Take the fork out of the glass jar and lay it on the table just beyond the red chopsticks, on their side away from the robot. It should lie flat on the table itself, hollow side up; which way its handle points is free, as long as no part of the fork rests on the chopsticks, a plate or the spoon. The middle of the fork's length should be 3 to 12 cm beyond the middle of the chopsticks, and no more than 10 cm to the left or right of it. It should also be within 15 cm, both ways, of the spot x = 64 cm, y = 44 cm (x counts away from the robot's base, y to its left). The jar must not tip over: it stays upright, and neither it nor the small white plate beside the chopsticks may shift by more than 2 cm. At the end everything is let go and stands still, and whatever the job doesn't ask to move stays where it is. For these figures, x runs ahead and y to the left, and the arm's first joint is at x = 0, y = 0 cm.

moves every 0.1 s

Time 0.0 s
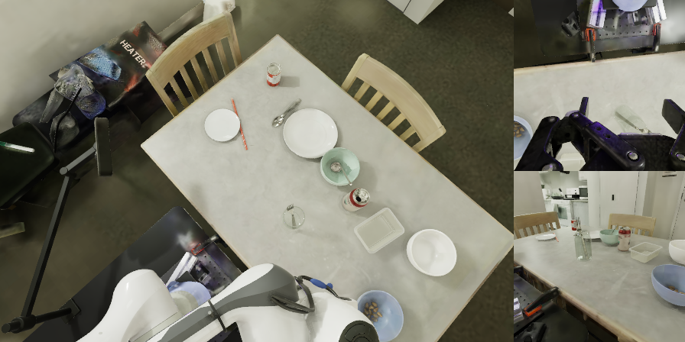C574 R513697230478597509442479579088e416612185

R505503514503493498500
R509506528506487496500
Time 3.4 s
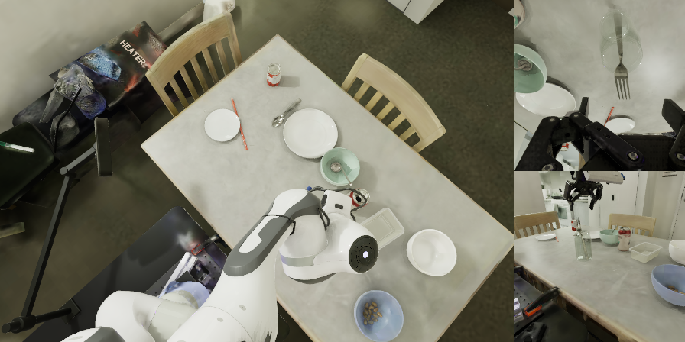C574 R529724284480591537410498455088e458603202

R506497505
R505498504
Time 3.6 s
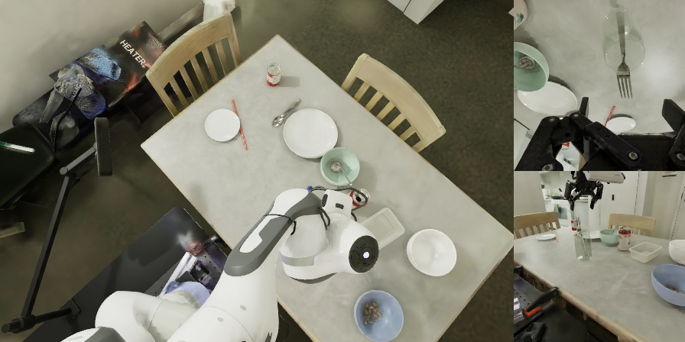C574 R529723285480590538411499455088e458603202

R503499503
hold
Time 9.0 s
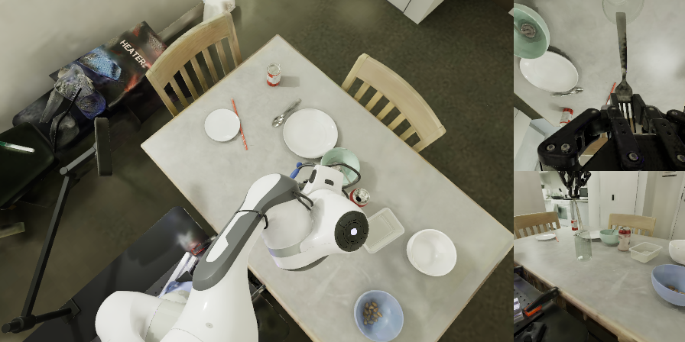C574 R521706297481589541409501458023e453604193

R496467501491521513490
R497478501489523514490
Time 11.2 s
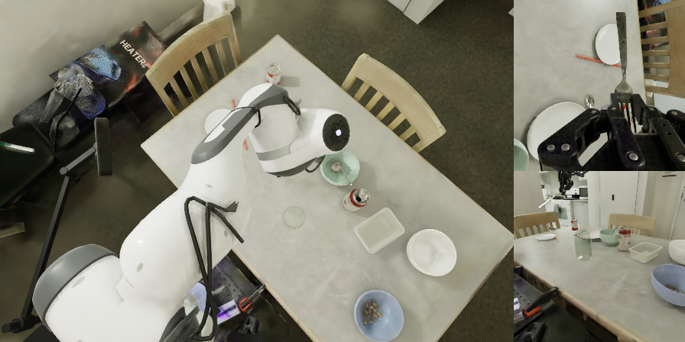C574 R505706344465584542462447576023e457604231

R498523535492520512490
R499518529493516510490
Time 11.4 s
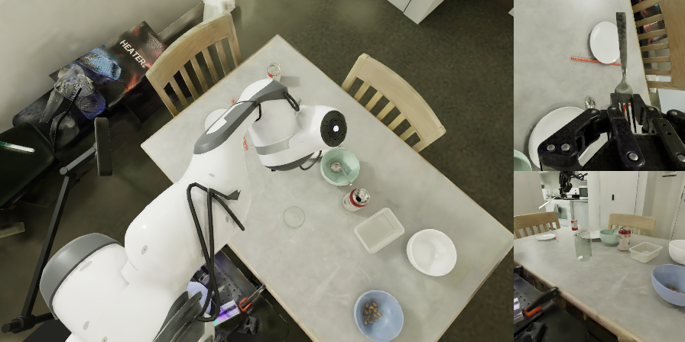C574 R505708348464583543472447580023e458605234

R497523532493517511490
R496526536492519512490
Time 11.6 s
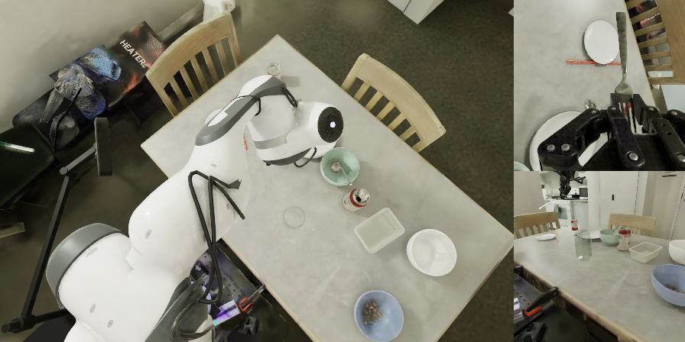C574 R504710351464583543478447582023e458606237

R498522530493517510490
R497527532493518511490
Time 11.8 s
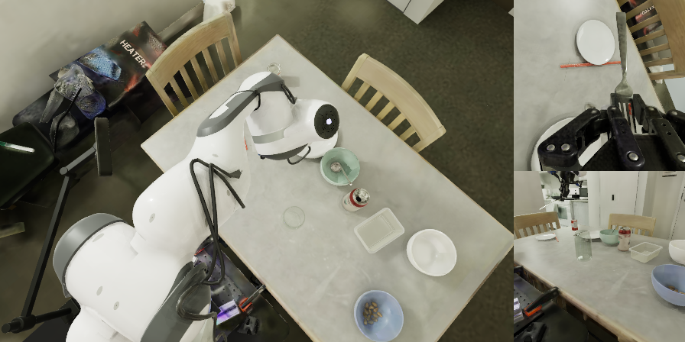C574 R503714356464582544490449586023e459608242

R497530535492520512490
R498526529494516510490
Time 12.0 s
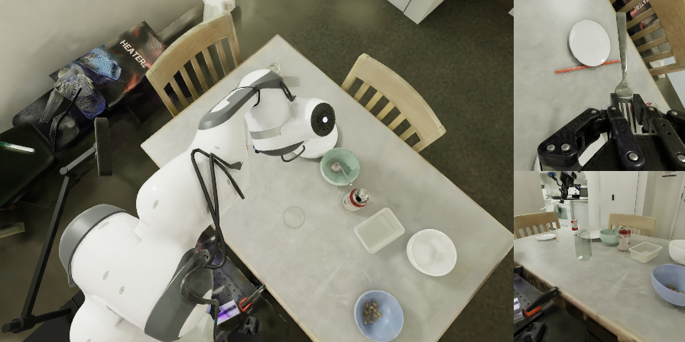C574 R502717360464581546500451587023e459610246

R497530531493517511490
R497533533493519512490
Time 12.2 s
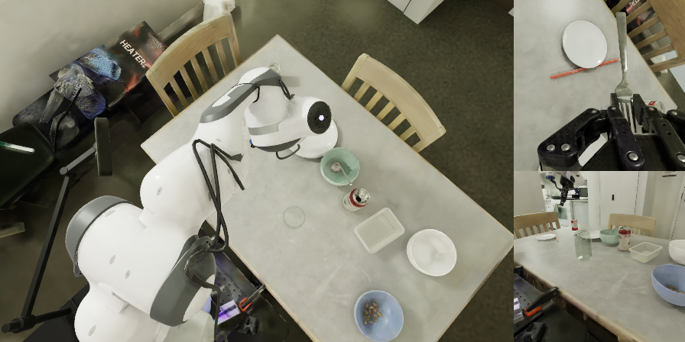C574 R501721364463581547509453588023e459612250

R498528528493516510490
R498532529493518511490
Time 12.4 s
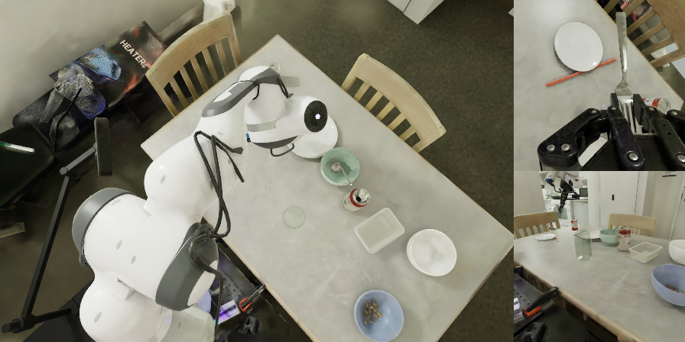C574 R500725367463580547518456588023e460614254

R497535531493520512490
R498530526494517511490
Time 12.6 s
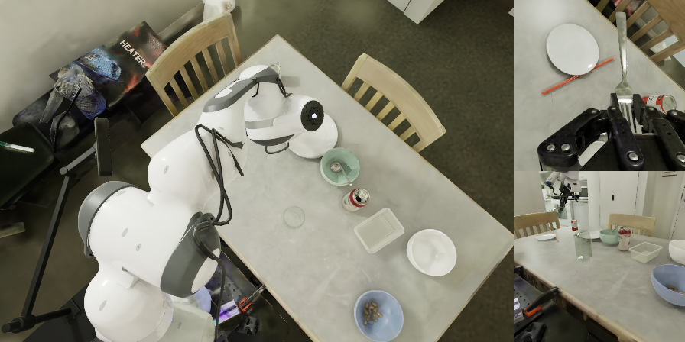C574 R499729371464579549528459587023e460616257

R497535527493517511490
R497539528493519512490
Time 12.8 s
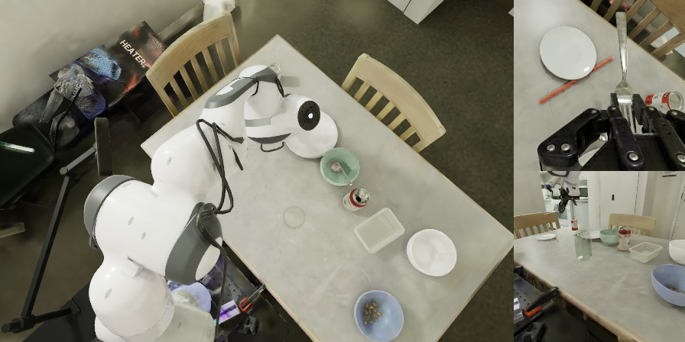C574 R498733373464579549536463586023e460619261

R499533524494516510490
R498537524493518511490
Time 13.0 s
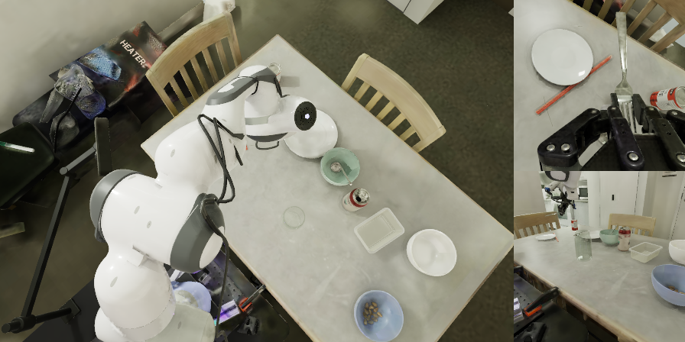C574 R497738376464579550545467583023e461622264

R498541525493519512490
R499534522494517511490
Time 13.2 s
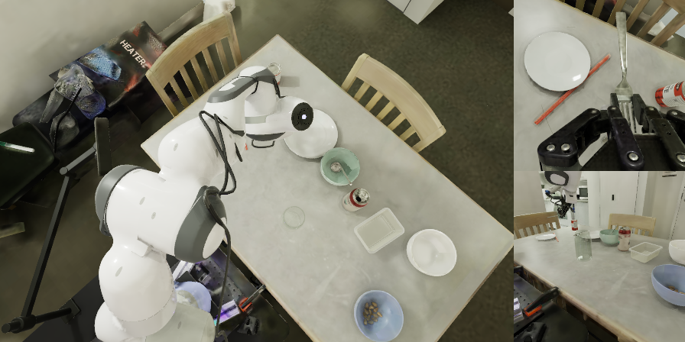C574 R497743379465579551553472580023e461624267

R499539521494517511490
R499543521494519512490
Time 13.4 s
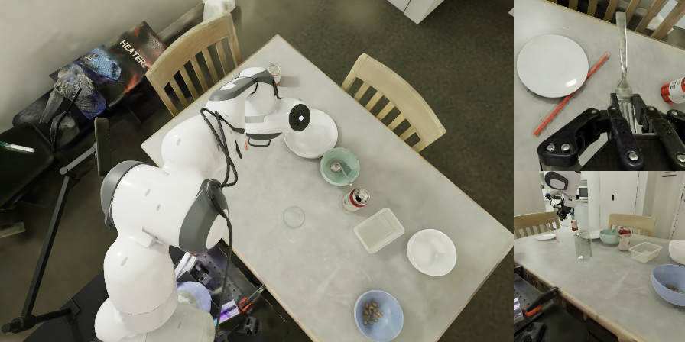C574 R496748381466578552561476576023e461628270

R500537518495517511490
R500540516494517511490
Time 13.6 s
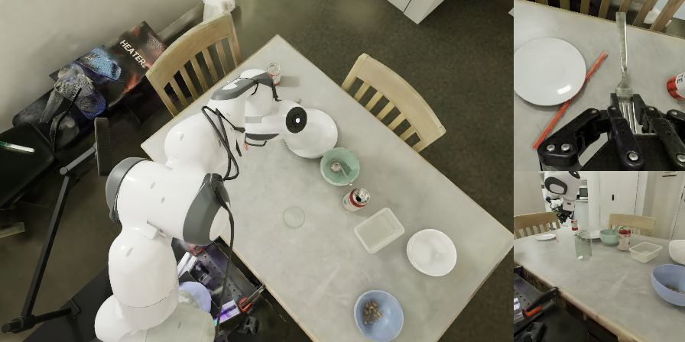C574 R496753383466578553568481571023e462631273

R501540515494517511490
R501538514495517511490
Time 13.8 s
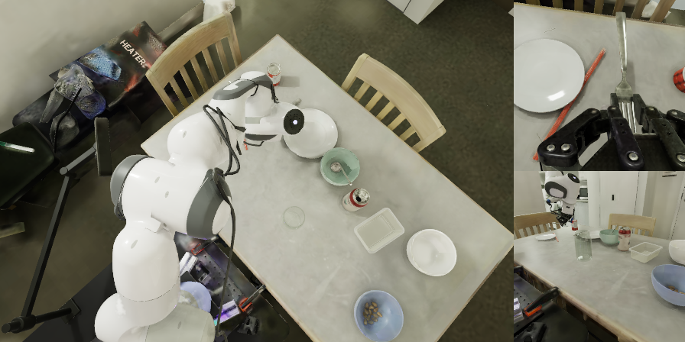C574 R496758384467578553574486566023e462634276

R501529512497512509490
R502526510497511508490
